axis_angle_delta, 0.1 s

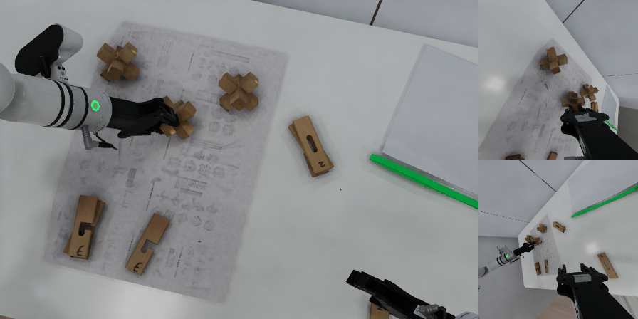R 268 -156 161, 26 60 -76, -21 -73 -65, 44. L 447 176 59, 30 -50 -81, 41 -70 58, 19. Camera 157 -17 949, 28 7 -96, 26 -97 0

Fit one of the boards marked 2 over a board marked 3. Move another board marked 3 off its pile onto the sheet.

right position: -1.3 -0.9 -1.4; rotation: -0.91 0.01 0.41 7.3; gripper: 4.6
left position: 0.5 0.5 -0.1; rotation: 0.39 -0.53 0.75 1.1; gripper: 0.0
